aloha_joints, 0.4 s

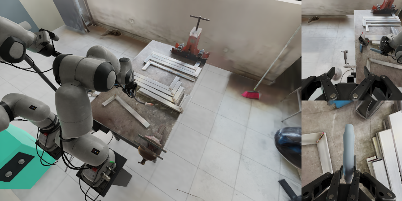R joints 4 23 10 -127 -8 149 -49, 527 -69 62, -1 -1 -100, 93 -36 0, 34. L joints 8 -64 5 -162 -2 127 11, 351 266 411, 50 -1 -86, 0 -100 0, 89. Camera 1 -559 971, 49 28 -83, 49 -87 0
[0.145, -1.121, 0.080, -2.829, -0.034, 2.222, 0.200, 1.00, 0.077, 0.395, 0.177, -2.222, -0.142, 2.595, -0.851, 0.38]

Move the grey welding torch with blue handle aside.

[0.145, -1.121, 0.080, -2.829, -0.034, 2.222, 0.200, 1.00, 0.097, 0.474, 0.162, -2.178, -0.167, 2.632, -0.824, 0.16]
